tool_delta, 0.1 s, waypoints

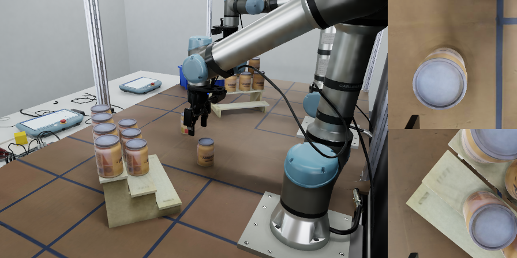R 179 322 1545, 0 100 0, 56 0 83, 87. L 15 452 980, -1 100 0, -50 0 -86, 87. Camera 593, 0 41 91, 100 0 0

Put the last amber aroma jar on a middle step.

R500500500500500501501 L521469519500500501501
